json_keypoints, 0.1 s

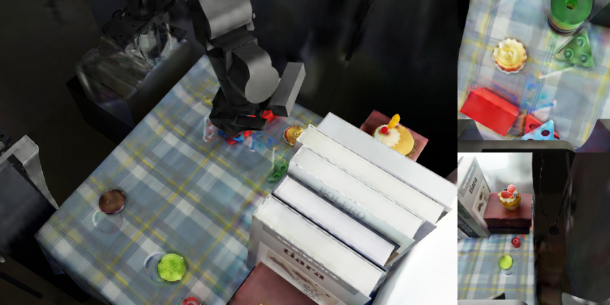R 334 -255 232, 76 0 -65, -1 -100 -1, 73. L 361 112 23, 30 8 -95, 25 -97 0, 42. Camera 616 -253 678, -30 41 -86, 81 59 0
{"right": {"points": [243.1, -254.8, 309.9, 334.4, -208.3, 232.0, 333.8, -301.5, 231.4]}, "left": {"points": [324.2, 102.6, 137.3, 368.3, 81.7, 23.3, 352.9, 141.9, 23.2]}}

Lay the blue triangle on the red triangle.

{"right": {"points": [243.1, -254.8, 309.8, 334.4, -208.3, 231.8, 333.7, -301.5, 231.3]}, "left": {"points": [324.0, 103.3, 148.4, 371.4, 88.8, 36.1, 358.1, 138.5, 35.9]}}
